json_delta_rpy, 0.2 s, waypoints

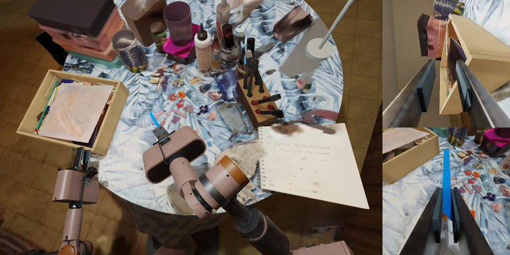R 487 -35 195, 59 45 -67, 62 -79 1, 8. L 426 249 116, 97 20 -12, -8 -16 -98, 24. Camera 330 -190 734, 31 13 -94, 9 -99 -11

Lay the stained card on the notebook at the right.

{"right": {"position": {"x": -2.9, "y": 2.7, "z": -1.6}, "rotation": {"roll": 0.1, "pitch": 0.1, "yaw": 0.0}, "grip": 0.00}, "left": {"position": {"x": 17.2, "y": 2.6, "z": 0.9}, "rotation": {"roll": 0.0, "pitch": -0.6, "yaw": 0.0}, "grip": 0.31}}
